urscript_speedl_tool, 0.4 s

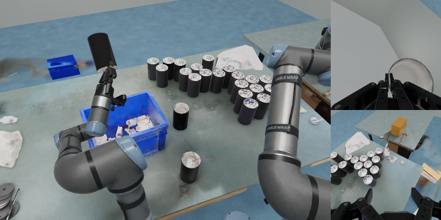R 601 529 756, 31 81 49, 81 4 -59, 88. L -242 564 844, 12 -42 90, -63 66 40, 7. Camera 1103, 0 71 70, 100 0 0

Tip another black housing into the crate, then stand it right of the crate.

speedl(in_tool([0.000, 0.000, 0.000, 0.00, 0.00, 0.00]), a=5) # right
rq_move(0) # right
speedl(in_tool([-0.004, -0.001, 0.003, 0.07, 0.01, 0.05]), a=5) # left
rq_move(254) # left
